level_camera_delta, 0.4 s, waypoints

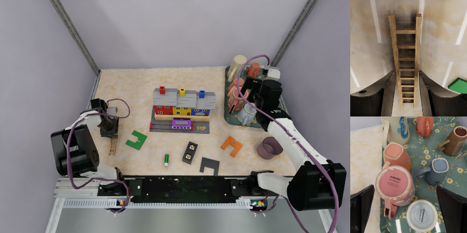R 342 649 509, 19 33 92, 97 8 -23, 89. L -358 847 368, -2 98 21, 100 2 3, 31. Camera 863, -3 87 50, 100 3 0

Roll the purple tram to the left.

R500500500 L496486504506500502518
